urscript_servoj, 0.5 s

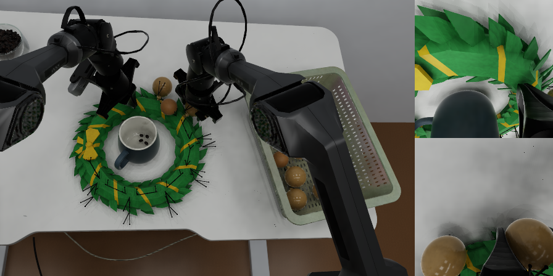R joints 26 152 -113 0 49 76, 448 -91 34, 9 2 -100, -78 -62 -8, 47. L joints -22 153 -118 -17 52 -72, 454 59 45, 1 -32 -95, 87 -47 17, 0. Camera 5 0 850, 41 -13 -90, -5 -99 12
servoj([0.4452, 2.6519, -1.9695, -0.0030, 0.8514, 1.3216]) # right
rq_move(134) # right
servoj([-0.3880, 2.6650, -2.0666, -0.2965, 0.9044, -1.2486]) # left
rq_move(255) # left

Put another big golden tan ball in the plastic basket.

servoj([0.3619, 2.4717, -1.9345, -0.0567, 1.0140, 1.2633]) # right
rq_move(246) # right
servoj([-0.3905, 2.7032, -2.0607, -0.2829, 0.8950, -1.2502]) # left
rq_move(254) # left
